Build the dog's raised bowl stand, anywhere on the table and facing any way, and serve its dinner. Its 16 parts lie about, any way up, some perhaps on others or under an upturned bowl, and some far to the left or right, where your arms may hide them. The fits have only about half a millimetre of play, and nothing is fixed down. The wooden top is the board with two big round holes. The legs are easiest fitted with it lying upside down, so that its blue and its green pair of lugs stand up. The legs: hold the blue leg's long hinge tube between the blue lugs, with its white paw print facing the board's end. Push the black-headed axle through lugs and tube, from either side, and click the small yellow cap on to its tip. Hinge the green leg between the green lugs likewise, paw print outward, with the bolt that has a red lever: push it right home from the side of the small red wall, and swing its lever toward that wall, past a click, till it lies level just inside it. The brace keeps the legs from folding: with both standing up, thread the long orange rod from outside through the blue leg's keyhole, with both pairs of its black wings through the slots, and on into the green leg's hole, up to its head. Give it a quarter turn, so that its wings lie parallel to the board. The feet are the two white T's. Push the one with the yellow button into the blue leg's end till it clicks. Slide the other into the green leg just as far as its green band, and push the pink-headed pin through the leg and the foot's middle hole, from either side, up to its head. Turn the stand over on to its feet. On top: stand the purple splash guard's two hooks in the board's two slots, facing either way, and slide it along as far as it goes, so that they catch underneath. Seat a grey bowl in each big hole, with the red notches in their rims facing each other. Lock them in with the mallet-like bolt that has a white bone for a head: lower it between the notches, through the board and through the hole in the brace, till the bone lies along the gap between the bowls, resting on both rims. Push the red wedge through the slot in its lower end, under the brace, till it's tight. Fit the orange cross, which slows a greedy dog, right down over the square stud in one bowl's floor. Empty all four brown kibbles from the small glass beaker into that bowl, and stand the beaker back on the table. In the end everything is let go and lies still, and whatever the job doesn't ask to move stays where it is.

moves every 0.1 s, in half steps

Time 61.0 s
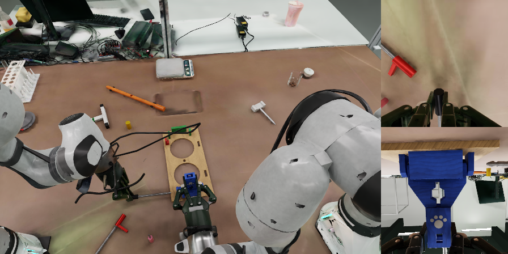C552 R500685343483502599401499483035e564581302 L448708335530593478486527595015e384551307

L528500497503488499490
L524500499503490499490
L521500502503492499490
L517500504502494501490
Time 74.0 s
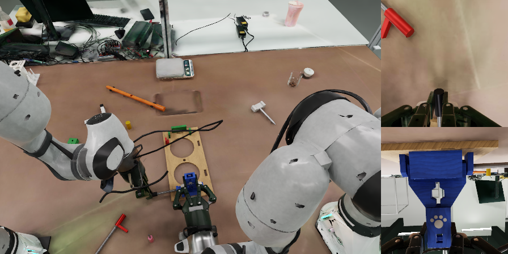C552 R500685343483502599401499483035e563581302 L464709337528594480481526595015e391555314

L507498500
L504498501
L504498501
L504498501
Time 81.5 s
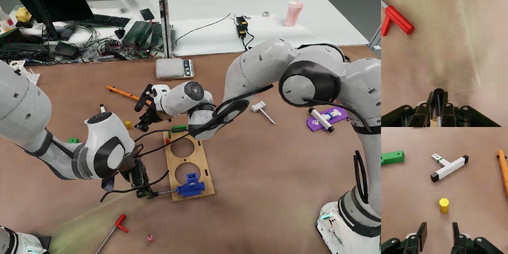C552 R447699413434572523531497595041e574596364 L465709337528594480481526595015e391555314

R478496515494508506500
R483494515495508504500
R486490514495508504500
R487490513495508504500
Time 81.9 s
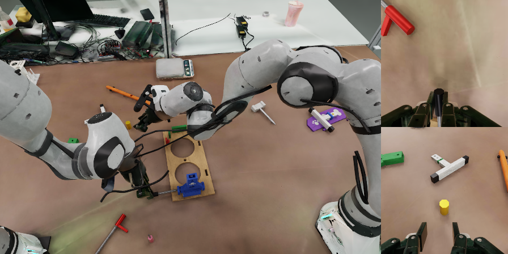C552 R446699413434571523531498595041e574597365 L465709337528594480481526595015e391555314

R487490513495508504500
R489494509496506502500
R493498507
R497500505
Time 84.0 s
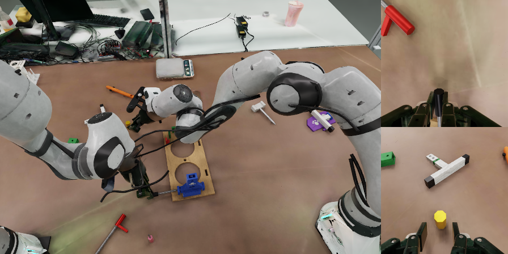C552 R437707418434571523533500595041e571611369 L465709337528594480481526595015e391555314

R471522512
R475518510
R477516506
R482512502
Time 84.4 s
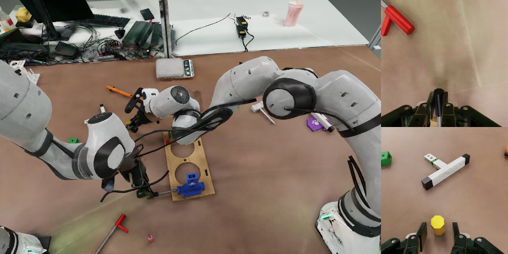C552 R435709419434571523533500595041e570615369 L465709337528594480481526595015e391555314

R482512502
R482514502
R483512501
R484512499
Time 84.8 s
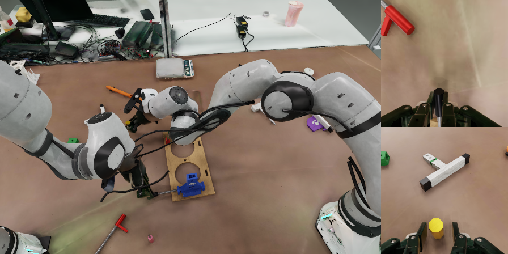C552 R433711420433571523533500594041e570619369 L465709337528594480481526595015e391555314

R485510497
R488508497
R489506495
R490504493
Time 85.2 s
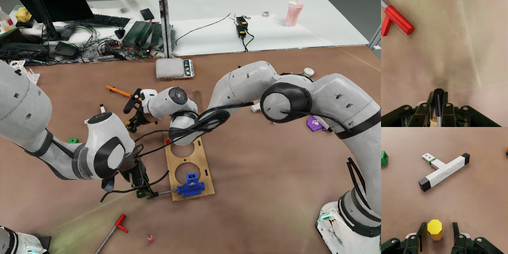C552 R432712420433571523533501594041e569620369 L465709337528594480481526595015e391555314

R490504493
R492502494
R493502496
R495502497
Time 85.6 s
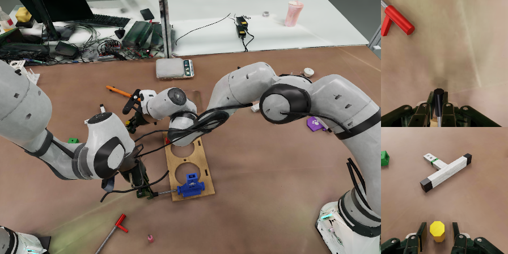C552 R432712420433571523532500595041e569621369 L465709337528594480481526595015e391555314

hold
hold
hold
hold
hold
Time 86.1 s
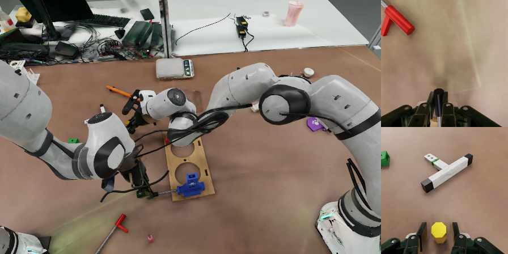C552 R431712420433571523532500595041e569621369 L465709337528594480481526595015e391555314

R502500501500500500460
R502500501500500500460
R502500501500500500460
R502500501500500500475
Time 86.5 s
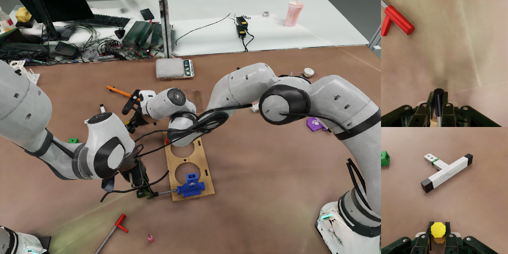C552 R431712420433571523532500595019e569621369 L465709337528594480481526595015e391555314

R502500501500500500481
R502500501500500500481
R502500501500500500481
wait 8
R501472498
R501444498
R506398494492506497490
R512360489483512493490
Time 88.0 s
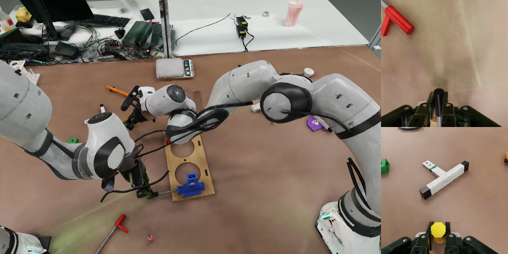C552 R430706422433570523535502594019e570618369 L465709337528594480481526595015e391555314

R528340475472518488490
R545334460467522485490
R559342450462524482490
R568354444460528481490
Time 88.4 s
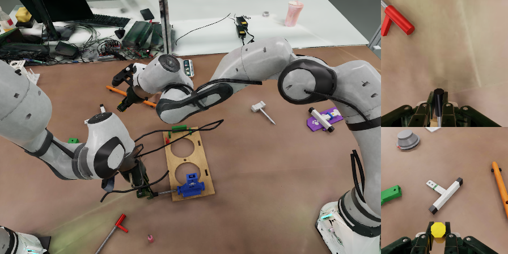C552 R431681420438576519545515588019e575602369 L465709337528594480481526595015e391555314

R579372439458532480490
R586386439460534481490
R596406434460536481490
R606422431460538481490
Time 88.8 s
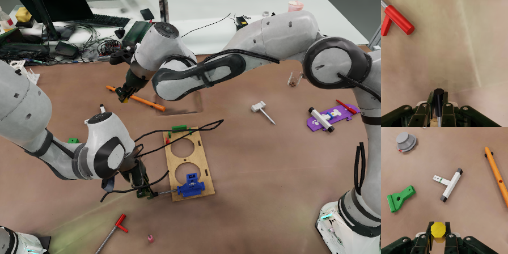C552 R439663413447584510558528576019e582587365 L465709337528594480481526595015e391555314

R610442431463540480490
R612456432466540482490
R596472446475532483490
R596480446477534485490
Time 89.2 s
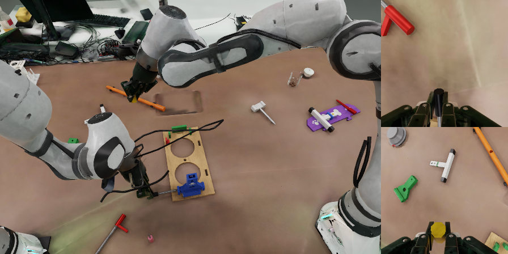C552 R451656405453588502571536561019e590576361 L465709337528594480481526595015e391555314

R600482444474536485490
R586486454478532486490
R591484453478534486490
R598484450477538485490
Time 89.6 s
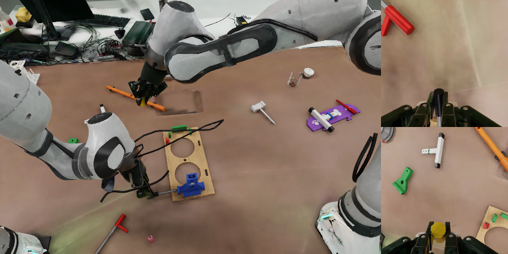C552 R459654398457590496579539547019e595570358 L465709337528594480481526595015e391555314

R584488457480532487490
R592490455481536485490
R597492451477540485490
R583494461483534486490
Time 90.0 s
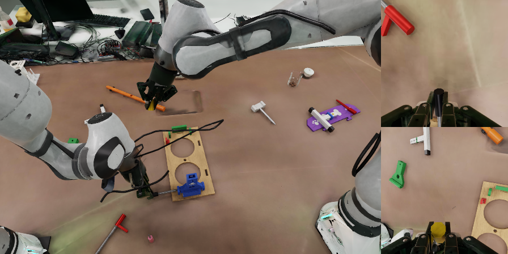C552 R468653391460591489586541530019e600564353 L465709337528594480481526595015e391555314

R591496460483536486490
R596496456481540485490
R583498466486534486490
R591500464484538485490
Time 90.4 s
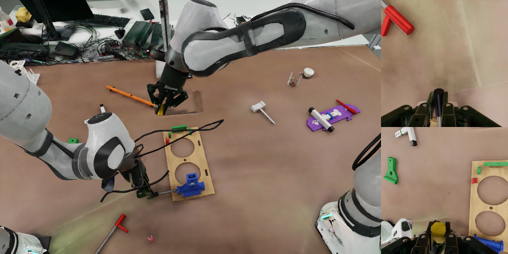C552 R477652385461591483590541514019e605559346 L465709337528594480481526595015e391555314

R597500459481544485490
R581502468487536487490
R591504467487540484490
R596506463484544485490
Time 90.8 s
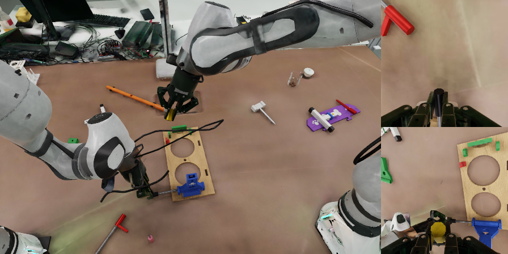C552 R484652378461589477592540496019e608555337 L465709337528594480481526595015e391555314

R605510454478550486490
R614514455479552484490
R620520457482552483490
R621524458484552485490
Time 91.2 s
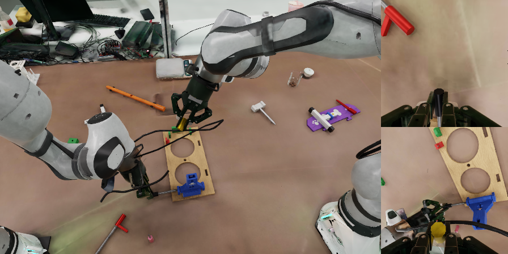C552 R495653369458586470589534471019e610551323 L465709337528594480481526595015e391555314

R598518476492540487490
R596522477492542487490
R594524474488544490490
R576520479491536492490
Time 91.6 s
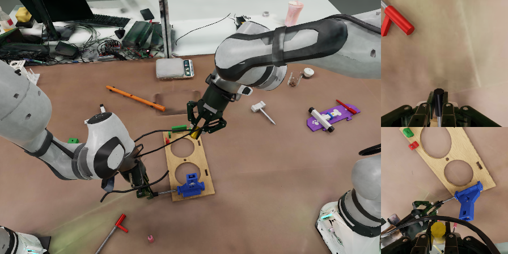C552 R504656364455584470585529455019e611550309 L465709337528594480481526595015e391555314

R581526475488540492490
R583530469486544493490
R573524474487538494490
R577536474487540494490
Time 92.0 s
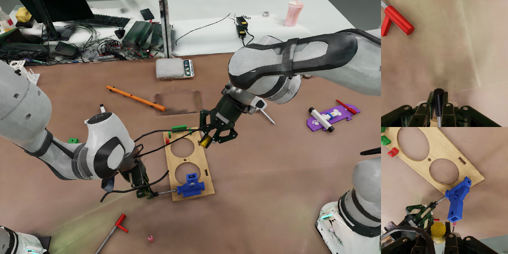C552 R512662359451582470577524441019e613551301 L465709337528594480481526595015e391555314

R575542473484544495490
R565536478487540494490
R563550481487542494490
R559560486486546496490
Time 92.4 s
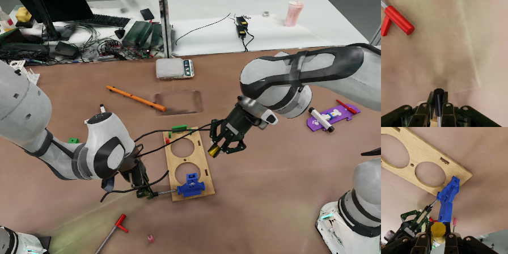C552 R519669354445578470565518427019e614551295 L465709337528594480481526595015e391555314

R552554491489540495490
R552568491489540495490
R545576494488542497490
R538574497489536498490
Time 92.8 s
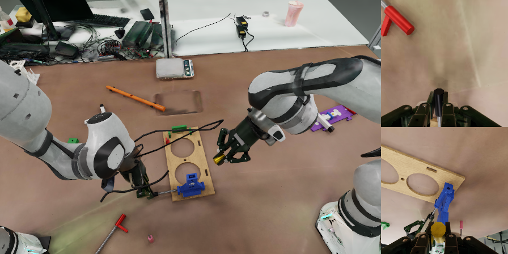C552 R523677352439575476550513414019e615551295 L465709337528594480481526595015e391555314

R536588493488534497490
R532596492484534499490
R527598492484534499490
R522606488482532498490
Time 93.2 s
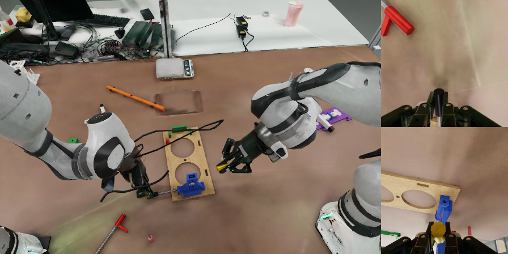C552 R526689351433573483535510407019e613550304 L465709337528594480481526595015e391555314

R518602488482530498490
R511596491484526499490
R505582496486524500490
R501560503488518499490
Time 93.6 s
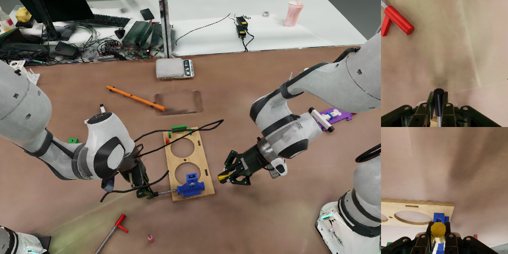C552 R527701348430570487523505403019e609551324 L465709337528594480481526595015e391555314

R494548506491512496490
R492538509493510496490
R491532511496508495490
R493530507498506496490
